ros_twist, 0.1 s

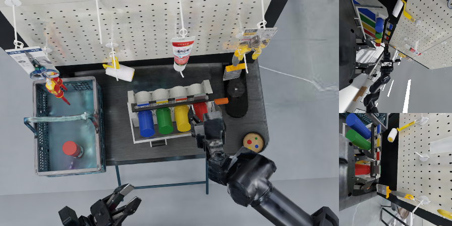R 595 -102 268, 85 11 -51, 12 -99 0, 52. L 360 106 275, 57 -78 26, -78 -42 47, 41. Camera 280 4 1603, 22 -1 -97, -4 -100 0

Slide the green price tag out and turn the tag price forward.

right_twist: {linear: {x: 0.084, y: 0.005, z: -0.040}, angular: {x: -0.08, y: -0.06, z: -0.02}}
right_gripper: {position: 0.052}
left_twist: {linear: {x: 0.005, y: 0.001, z: -0.002}, angular: {x: 0.00, y: 0.00, z: 0.00}}
left_gripper: {position: 0.040}
